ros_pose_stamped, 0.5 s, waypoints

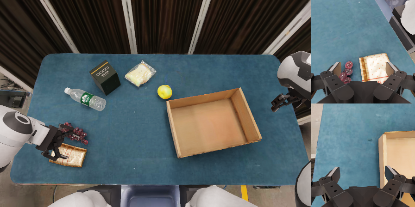R 371 -552 211, -21 -4 -98, -17 99 0, 85. L 252 330 83, -22 -52 -83, -92 39 1, 85. Camera 141 -27 885, 36 -1 -93, -2 -100 1
right_pose: {position: {x: 0.3714, y: -0.5524, z: 0.2111}, orientation: {x: 0.086, y: -0.990, z: 0.010, w: 0.107}}
right_gripper: {position: 0.0848}
left_pose: {position: {x: 0.2521, y: 0.3305, z: 0.0832}, orientation: {x: 0.531, y: -0.795, z: 0.161, w: 0.248}}
left_gripper: {position: 0.0849}

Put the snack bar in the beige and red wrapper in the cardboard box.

right_pose: {position: {x: 0.3718, y: -0.5520, z: 0.2119}, orientation: {x: 0.085, y: -0.991, z: 0.008, w: 0.106}}
right_gripper: {position: 0.0846}
left_pose: {position: {x: 0.2124, y: 0.3453, z: 0.0752}, orientation: {x: 0.574, y: -0.759, z: 0.185, w: 0.245}}
